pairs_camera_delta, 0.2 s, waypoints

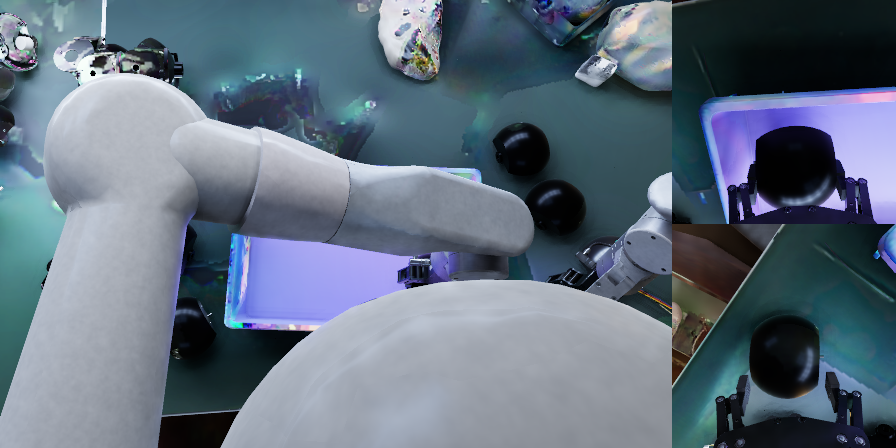R 334 122 831, -4 47 88, -70 -64 31, 71. L 142 80 846, 0 27 96, -100 -4 1, 68. Camera 899, 0 -27 -96

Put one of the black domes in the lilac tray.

R: position x=+0 y=+8 z=+10 rotation rx=-0.4 ry=+0.2 rz=-0.2 | L: position x=+0 y=+5 z=+11 rotation rx=-0.3 ry=-0.1 rz=+0.6 grip=-41
